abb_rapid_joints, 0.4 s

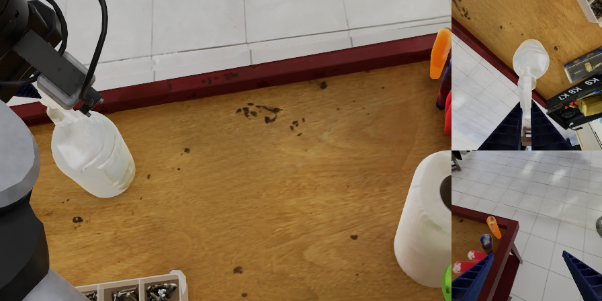R joints -10 -7 -6 -137 -14 88 -93, 432 -220 145, 78 12 -62, 15 -99 -1, 103. L joints 61 155 47 -52 -44 -68 52, 522 398 242, 13 4 -99, -62 79 -5, 13. Camera 67 190 796, 48 3 -88, -25 -95 -17
T_ROB_R: MoveAbsJ [-10.0,-6.7,-6.3,-137.2,-13.7,87.7,-92.9], vmax, fine, tool0;
T_ROB_R: g_MoveTo 103.4;
T_ROB_L: MoveAbsJ [60.5,155.4,47.5,-52.4,-44.2,-67.9,51.9], vmax, fine, tool0;
T_ROB_L: g_MoveTo 13.4;

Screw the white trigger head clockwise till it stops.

T_ROB_L: MoveAbsJ [61.5,155.7,47.6,-52.4,-44.1,-66.9,52.2], vmax, fine, tool0;
T_ROB_L: g_MoveTo 0.0;
